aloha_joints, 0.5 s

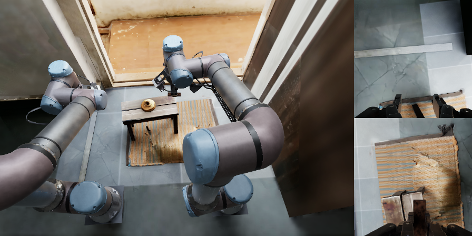R joints 100 -85 106 -110 -91 -75, 468 -64 192, 0 0 -100, -100 8 0, 18. L joints 83 -95 124 -119 -89 91, 419 362 142, 0 0 -100, 99 -14 0, 52. Camera -153 -41 1055, 49 -3 -87, -6 -100 0
[1.441, -1.661, 2.164, -2.078, -1.562, 1.596, 0.59, 1.745, -1.489, 1.855, -1.926, -1.580, -1.309, 0.21]

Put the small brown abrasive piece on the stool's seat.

[1.441, -1.661, 2.164, -2.078, -1.562, 1.596, 0.59, 1.867, -1.218, 1.956, -2.301, -1.580, -1.385, 0.00]
